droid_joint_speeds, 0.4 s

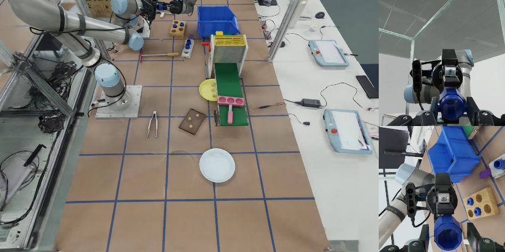R joints 126 -108 144 -189 -73 80, 256 67 339, 52 73 -44, -26 -36 -90, 50. L joints -83 -116 -110 -169 48 -153, 272 89 329, -52 -74 43, -81 58 0, 40. Camera 427 -1124 998, 0 50 -87, 100 -1 -1

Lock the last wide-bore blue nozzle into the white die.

[0.00, 0.01, 0.01, -0.03, -0.01, -0.01, 0.89, 0.00, 0.00, 0.00, 0.00, 0.00, 0.00, 1.00]
